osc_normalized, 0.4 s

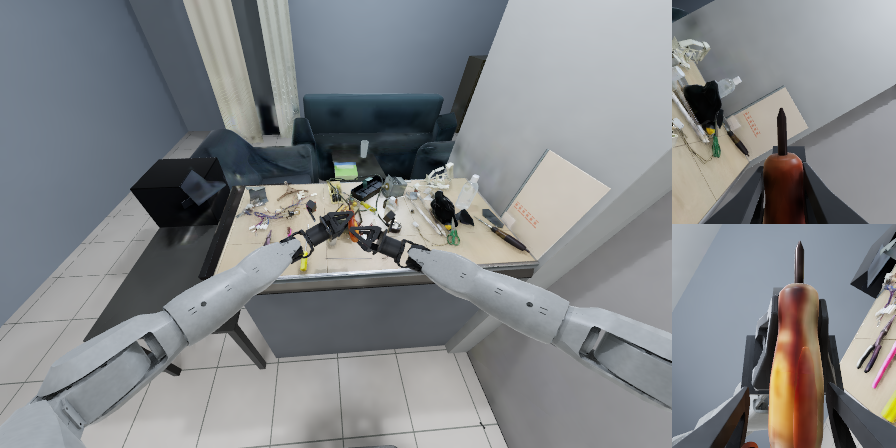R 638 -15 201, 35 91 22, 50 1 -87, 50. L 687 -8 222, 43 -87 24, -50 -1 87, 24. Base. Head -3 45. Camera 162 56 704, 71 -3 -70, -4 -100 0

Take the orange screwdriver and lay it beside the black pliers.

[-0.007, 0.004, 0.003, 0.000, 0.000, 0.000, -0.14, -0.012, -0.003, 0.003, -0.003, 0.003, -0.015, 1.00, 0.000, 0.000, 0.000, 0.000, 0.000]
